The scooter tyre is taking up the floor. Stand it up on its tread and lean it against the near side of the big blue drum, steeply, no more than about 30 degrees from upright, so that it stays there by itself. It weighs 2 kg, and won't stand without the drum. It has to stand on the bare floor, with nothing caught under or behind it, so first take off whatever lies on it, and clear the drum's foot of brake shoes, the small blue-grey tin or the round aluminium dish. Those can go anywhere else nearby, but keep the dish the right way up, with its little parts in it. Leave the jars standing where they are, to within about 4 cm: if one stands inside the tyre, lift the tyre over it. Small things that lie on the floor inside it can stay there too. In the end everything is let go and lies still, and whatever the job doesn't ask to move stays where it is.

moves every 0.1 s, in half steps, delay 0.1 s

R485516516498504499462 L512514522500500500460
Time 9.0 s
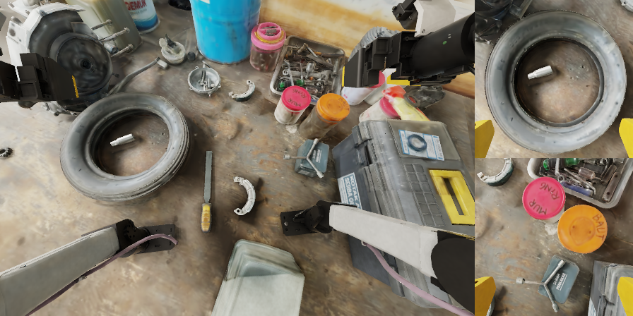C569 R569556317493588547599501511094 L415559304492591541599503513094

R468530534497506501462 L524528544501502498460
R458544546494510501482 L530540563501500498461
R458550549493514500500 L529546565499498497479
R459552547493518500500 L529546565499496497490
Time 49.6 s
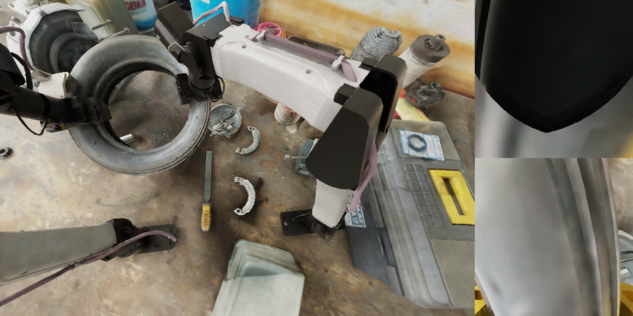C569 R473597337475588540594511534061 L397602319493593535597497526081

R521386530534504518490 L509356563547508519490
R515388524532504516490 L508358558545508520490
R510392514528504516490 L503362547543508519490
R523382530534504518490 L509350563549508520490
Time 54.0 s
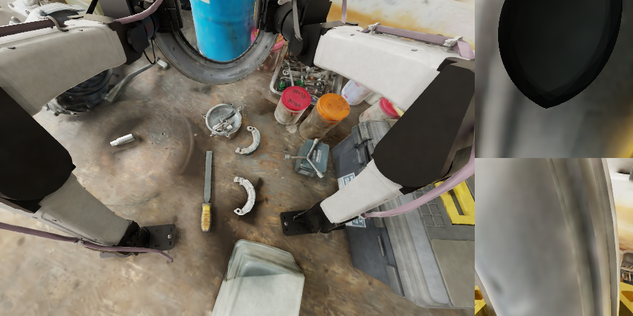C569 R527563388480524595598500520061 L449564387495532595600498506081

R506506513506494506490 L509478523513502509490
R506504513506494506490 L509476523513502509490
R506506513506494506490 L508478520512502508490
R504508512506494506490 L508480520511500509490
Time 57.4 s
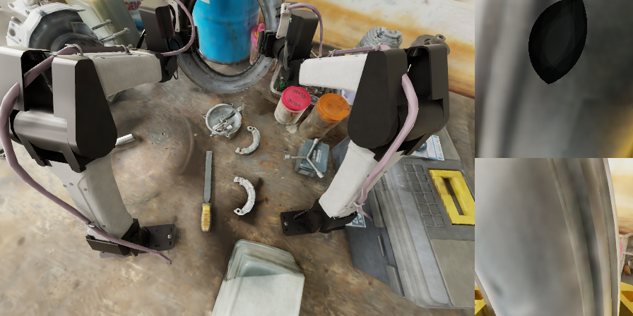C569 R534586398482523596598504518061 L455583399496527596600503504081

R490508508504496498490 L496516509
R491510511502496497490 L496520509
R491510511502496497490 L496518509
R491506511505496496490 L496514509
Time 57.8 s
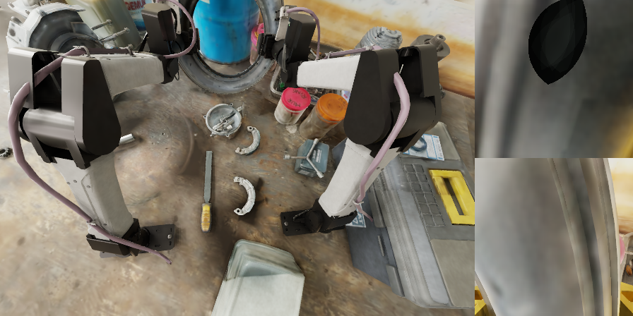C569 R534589399482523596598504518061 L455585401496527596600503504081

R490504508504496498490 L496512507
R489502505502496497490 L496512507
R489502505502496497490 L497512505
R489502505502496497490 L497512505
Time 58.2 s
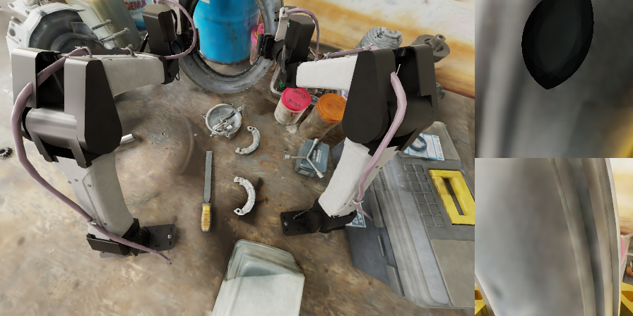C569 R534589400482522596598504518061 L455586401496526596600504504081

R491502503502496497490 L497512505
R491502503502496497490 L497512505
R492502504 L497512505
R492502504 L497512505
R492502504 L497512505
R492502504 L497512505
R492502504 L497512505
R492502504 L497512505
R492502504 L497512505
R492502504 L497512505
R492502504502496497534 L497512505499502494515
R492502504502496497534 L497512505499502494515
R492508502499498497526 L497512505498500496513
R514586485476512496500 L491566492479496491500
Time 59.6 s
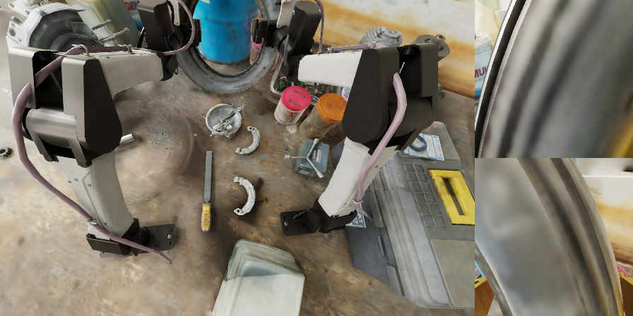C569 R530576402473508596596501527093 L457577403499517599600506500093

R525610488469518499500 L483584489476492489500
R527602489472518499500 L485576490479492488500
R530582465477516499500 L489564462482492491500
R531548442486514500500 L490552436484492492500
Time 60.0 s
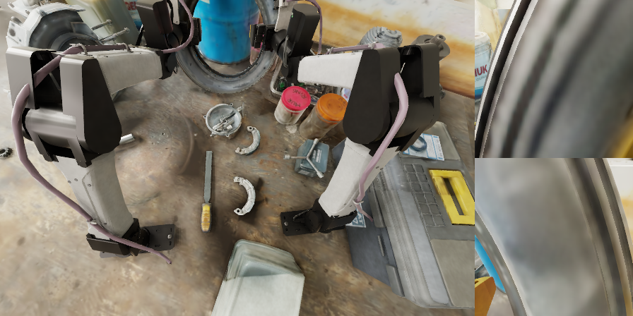C569 R530583400473516595596501527094 L456580403499520598600504500094

R535506425494512501500 L496522418491496496500
R536446423509512504500 L504480417
R535416425514512504500 L506464415
R535428425511512505500 L507470416
